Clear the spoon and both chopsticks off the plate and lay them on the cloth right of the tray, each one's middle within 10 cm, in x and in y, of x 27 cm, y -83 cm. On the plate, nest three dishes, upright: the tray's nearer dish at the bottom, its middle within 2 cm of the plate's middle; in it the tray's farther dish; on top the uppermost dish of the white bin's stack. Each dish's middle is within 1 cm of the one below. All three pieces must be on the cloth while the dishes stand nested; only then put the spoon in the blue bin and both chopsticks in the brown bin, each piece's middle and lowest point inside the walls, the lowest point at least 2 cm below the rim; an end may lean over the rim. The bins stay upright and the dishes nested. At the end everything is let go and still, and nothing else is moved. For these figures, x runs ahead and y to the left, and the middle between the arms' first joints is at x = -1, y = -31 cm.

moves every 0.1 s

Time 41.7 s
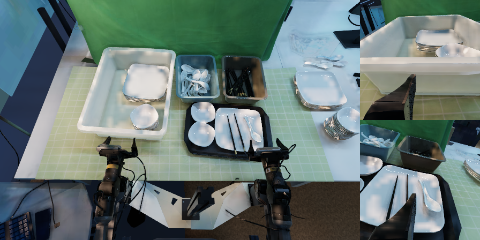C561 R589695335506528596597476500100 L437697336502525597600505497100

R500501503494500500500
R500502507488500500500
R501502515478499500495
R501501522470499499495
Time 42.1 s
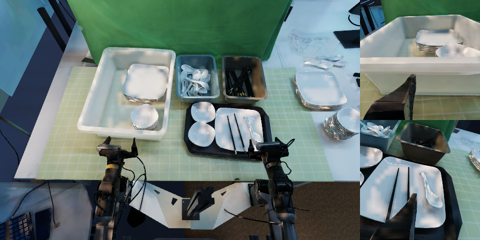C561 R589697337506544589597478504097 L437697336502525597600505497100

R502503532464497499490
R502505538460494499492
R501511545460490502486
R501516547460488505490
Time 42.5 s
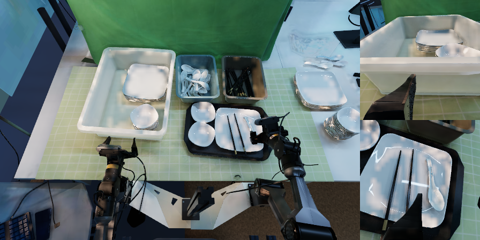C561 R589698348503576565597482518083 L437697336502525597600505497100

R500524540466488507489
R500529531471489508493
R499528519481493506494
R499523513489495504500
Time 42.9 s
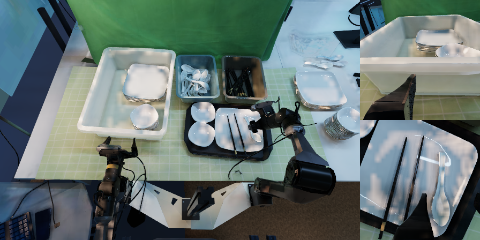C561 R589708360489594532594499533071 L437697336502525597600505497100

R500513507496498502500
R501505505
R502500504
R502500504
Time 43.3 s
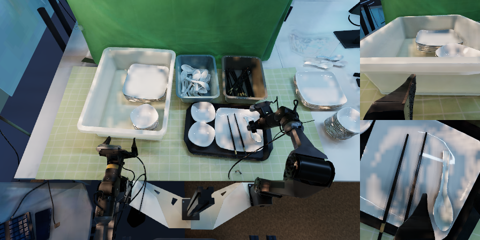C561 R589711360487595529594502534070 L437697336502525597600505497100

R502500504
R502500504
R502499503
R501499503
R501499502
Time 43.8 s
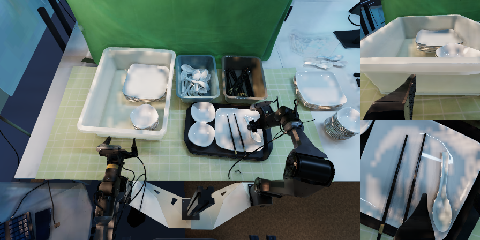C561 R589710361487595530594502534070 L437697336501525597600505497100

hold
hold
hold
hold
R499508503499501501489
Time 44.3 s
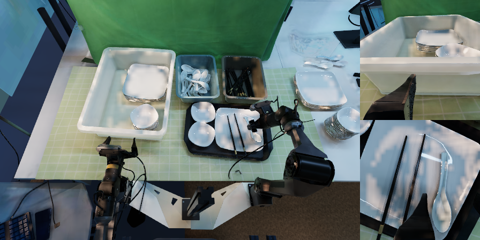C561 R589711361487595530594502534068 L437697336501525597600505497100

R499515506499502501489
R498527511500504500471
R497536513500506500475
R495535510499505500486
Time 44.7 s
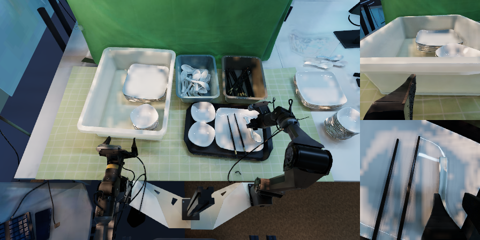C561 R590719365489594531595501530036 L437697336501525597600505497100

R495529507499503501500
R495521503
R495517501
R495513499
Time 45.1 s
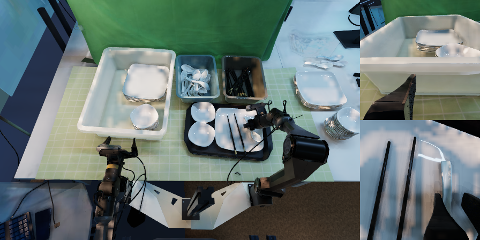C561 R589725368489594531596502527035 L437697336501525597600505497100

R495512498
R496508496
R496506495
R496504495498499500465
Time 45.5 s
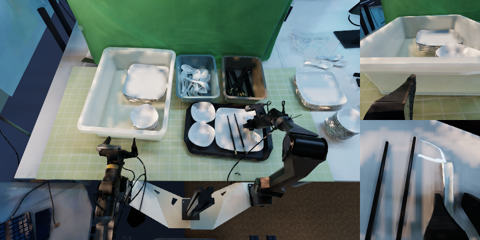C561 R589727369489594532596502527027 L437697336501525597600505497100

R496504495498499500465
R496504495498499500481
R496503495498499500487
R497503495498499500487
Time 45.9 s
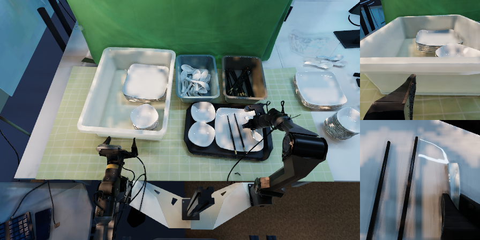C561 R588727369489594531596502528013 L437697336501525597600505497100

R498503495498500500487
R499503496
R499503496
R499502496
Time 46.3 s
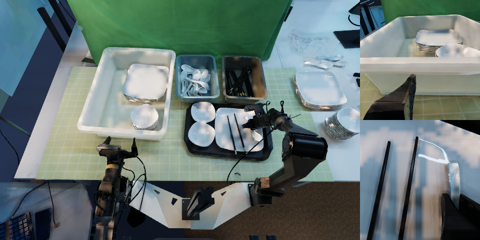C561 R588727369489594531596502527013 L437697336501525597600505497100

R499502496
R499502496
R499502497
R499502497
R500502498
R502491498501500500490
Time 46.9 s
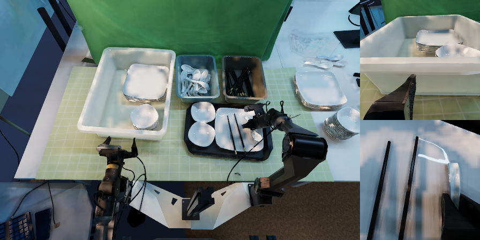C561 R588727368490594531596501527013 L437697336501525597600505497100

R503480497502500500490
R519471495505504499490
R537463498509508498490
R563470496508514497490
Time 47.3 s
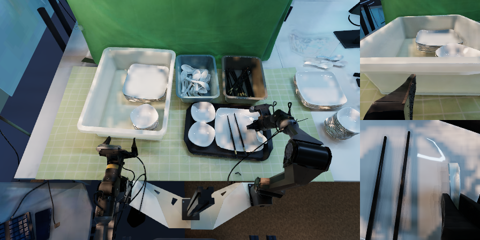C561 R592722365490594532597502524013 L437697336501525597600505497100

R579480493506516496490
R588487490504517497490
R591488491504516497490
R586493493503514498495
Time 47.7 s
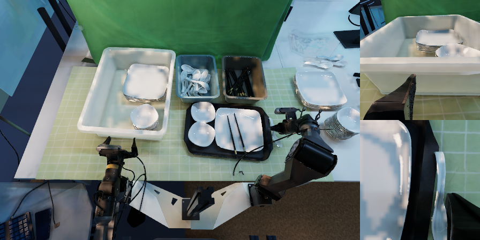C561 R618719360500594535600498505000 L437697336501525597600505497100

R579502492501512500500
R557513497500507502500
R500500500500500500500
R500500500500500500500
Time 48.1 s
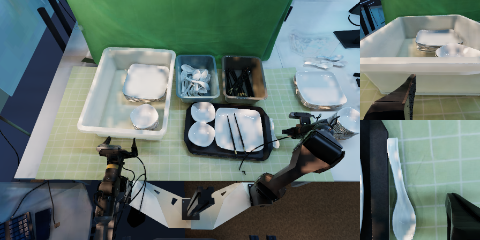C561 R633724355499595531600502496000 L437697336501525597600505497100

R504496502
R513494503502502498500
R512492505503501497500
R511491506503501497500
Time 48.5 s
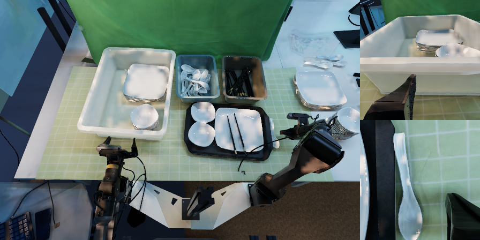C561 R632725354498595530600503495000 L437697336501525597600505497100

R511491507503500497500
R500491503500500498500
R489492498497499498500
R473495491492498498500
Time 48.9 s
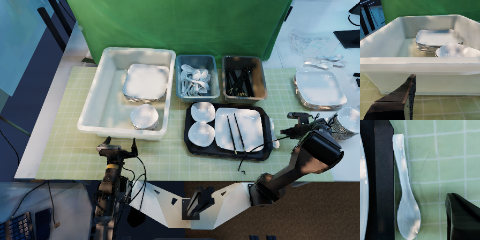C561 R633724354500596529600501496000 L437697336501525597600505497100

R461497486488496498500
R464503485489497499500
R473506487493498500500
R486504493
